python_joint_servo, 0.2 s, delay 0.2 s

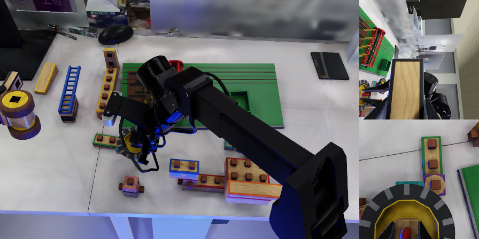R joints 42 129 118 -55 -19 -38, 355 94 98, 3 49 -87, 99 -10 -2, 19. L joints 34 67 37 25 76 -81, 323 314 259, 75 -66 -5, 1 -8 100, 31. Camera -1 -2 701, 57 1 -82, 8 -100 4
right.servo_j([0.725, 2.259, 2.059, -0.966, -0.334, -0.668])
right.gripper.move(0.019)
left.servo_j([0.596, 1.165, 0.654, 0.442, 1.320, -1.421])
left.gripper.move(0.031)

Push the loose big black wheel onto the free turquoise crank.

right.servo_j([0.918, 2.299, 2.046, -0.770, -0.180, -0.320])
right.gripper.move(0.000)
left.servo_j([0.655, 1.155, 0.681, 0.338, 1.393, -1.364])
left.gripper.move(0.000)
